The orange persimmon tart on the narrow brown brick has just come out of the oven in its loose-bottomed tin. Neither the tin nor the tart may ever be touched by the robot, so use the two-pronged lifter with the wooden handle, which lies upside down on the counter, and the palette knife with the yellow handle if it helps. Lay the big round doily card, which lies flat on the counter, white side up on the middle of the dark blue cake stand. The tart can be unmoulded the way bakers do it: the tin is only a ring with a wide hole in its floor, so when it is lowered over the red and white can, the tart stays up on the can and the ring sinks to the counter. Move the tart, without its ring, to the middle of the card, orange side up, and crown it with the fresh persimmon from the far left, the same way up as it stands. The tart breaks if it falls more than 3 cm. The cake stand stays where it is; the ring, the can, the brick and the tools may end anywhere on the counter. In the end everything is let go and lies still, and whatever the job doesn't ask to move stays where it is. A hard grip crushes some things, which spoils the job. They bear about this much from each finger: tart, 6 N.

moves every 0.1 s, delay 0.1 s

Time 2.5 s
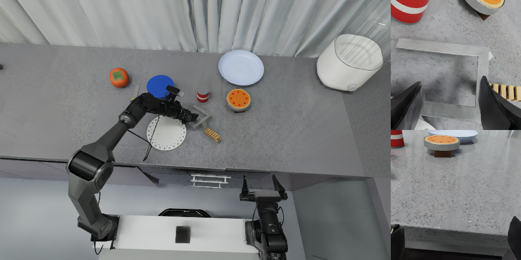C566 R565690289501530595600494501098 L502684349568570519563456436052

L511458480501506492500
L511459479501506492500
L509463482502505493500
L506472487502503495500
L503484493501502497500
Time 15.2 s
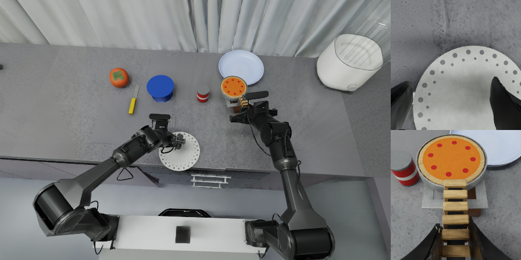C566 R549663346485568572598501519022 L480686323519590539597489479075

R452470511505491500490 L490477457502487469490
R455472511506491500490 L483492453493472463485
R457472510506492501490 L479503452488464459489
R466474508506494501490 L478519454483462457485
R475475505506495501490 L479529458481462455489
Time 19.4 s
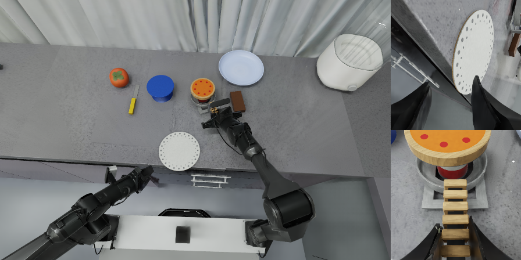C566 R526688351475569568594501534022 L465685293558559555543419541035

R511514472497499498490 L531459538491501510493
R516514463496500498490 L536470545490500511489
R520516456495500498490 L537477548490500511492
R521518451494500498490 L538489551489499512489
R522519449493500497490 L538496551490500512492
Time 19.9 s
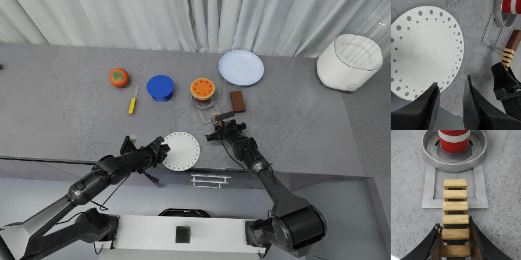C566 R531689337474568569594500535022 L483674312549575545554433552018

R519506458494500498490 L536507550490499511491
R516493466496500499490 L533514548490499511494
R511481478497500499490 L527519540491499510495
R508479485497500499490 L521519533493499509500
R505493492494500498490 L511513523495499508495
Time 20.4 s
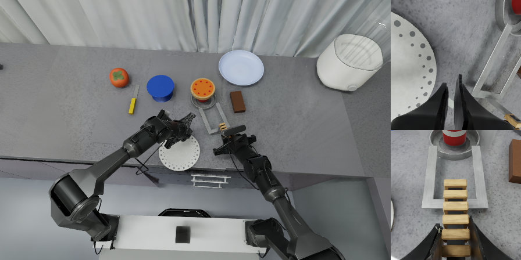C566 R535679325473564572594501535022 L502686332537587532563451561003

R504505496494500497490 L505506516497499506500
R503515498493500497490 L498493506499500503500
R502518498492500497490 L493482500
R502518498492500497490 L491476496
R502518498493500497490 L490474496
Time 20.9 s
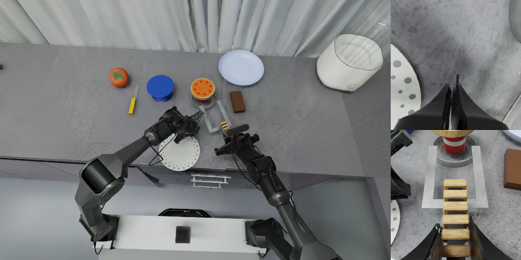C566 R535676324473564571594501535022 L506695337532590529565457563000

R502515500494501498490 L489474495
R501512501496501498490 L489474495
R501508500497500499490 L491476496
R500503500 L494481498
L496489500
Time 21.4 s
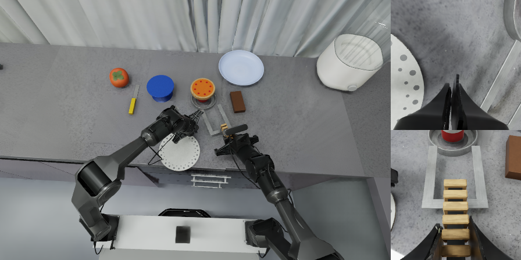C566 R536680324475569568594500534022 L504689336532590529565456563000

L498497501
L499500500
hold
hold
hold
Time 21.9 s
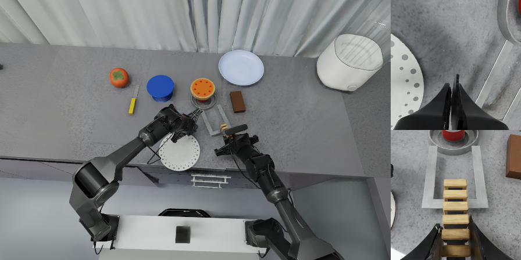C566 R536680324474569568594501535022 L504688336532590530565456562000

hold
L500513501497500503500
L499526502494500506500
L499532502494501507500
L498534501494501506500
L498530500496500504500
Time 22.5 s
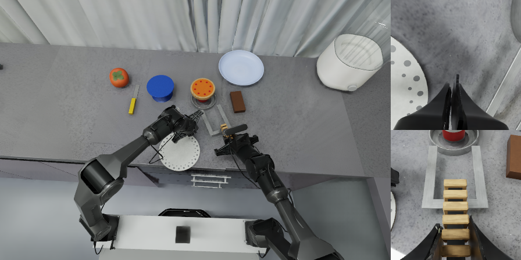C566 R536680324474569568594501535022 L504694336528592526567462564000

L498527499
L494522492
L490517485499501501500
L487513480
L484514477497501502500
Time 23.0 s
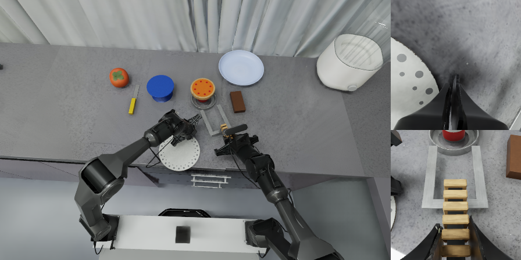C566 R536680324474569568594501535022 L501700335527593526568463563000

L483515476497501503500
L484515475496501503500
L484516475496501503500
L484517474496501503500
L491504482496501503500
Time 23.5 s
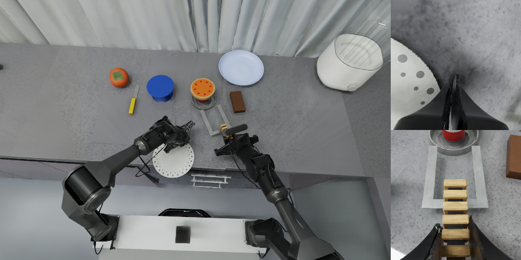C566 R536680324474569568594501535022 L494700327528592526567462563000

L497490490496501503500
L493477485500501500514
L487465478504500496508
L477464466508500491510
L470469458510500489506
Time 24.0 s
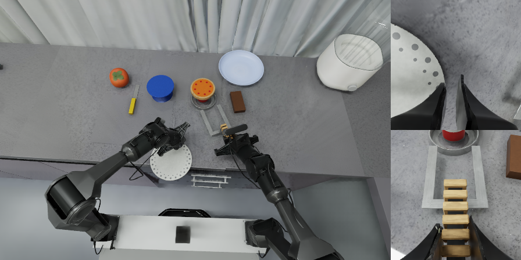C566 R536680324474569568594501535022 L488688320531590530566457561010

L466480453513500487513
L465488452514499486510
L464504452514499485514
L464516453514499484510
L469530460513500485511
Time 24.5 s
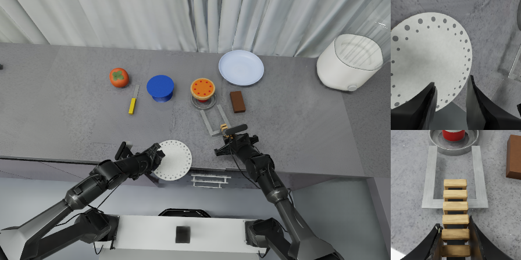C566 R536680324474569568594501535022 L471681300546576546556435552029

L475539467512500487507
L486544480508500490505
L495546490505500493500
L501537497502500496500
L503527500502500497500
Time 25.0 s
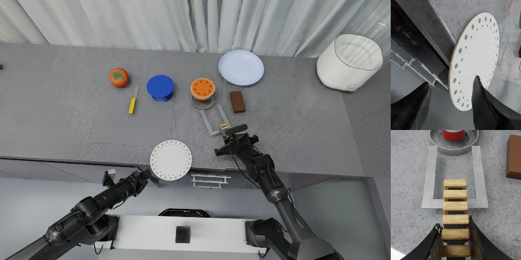C566 R536680324474569568594501535022 L460696288557561556545420541039

L504516502
L505510502
L505507503
L505507502
L504508502
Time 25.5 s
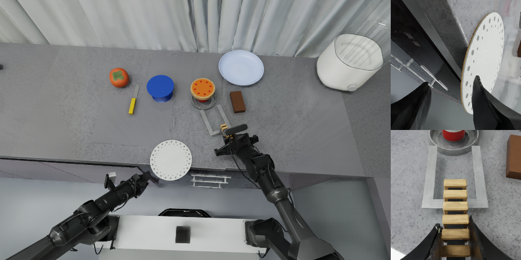C566 R536680324474569568594501535022 L459699288559557558542418539039

L504508502497500501500
L503507502
L502505501
L501503501
hold
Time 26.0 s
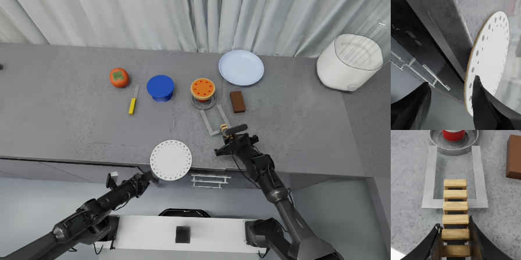C566 R536680324474569568594501535022 L460701288558559556543419541039

hold
hold
hold
L505499505501500498500
L510499511503500497500
L513499514505500495500
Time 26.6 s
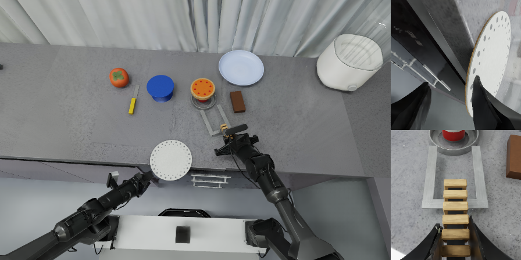C566 R536680324474569568594501535022 L462702289558558557542419540039

L514498515505500495500
L514499514505500495500
L514499513505500495500
L510495509505501495460
L505492505504500496460
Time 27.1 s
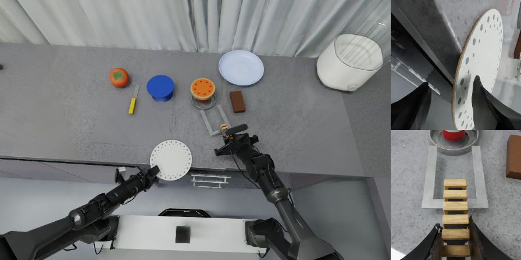C566 R536680324474569568594501535022 L467702295561552560538415536024

L502492502503500497476
L498498499500500499488
L497499498499499499489
L498497498499499499489
L500482501505500495490
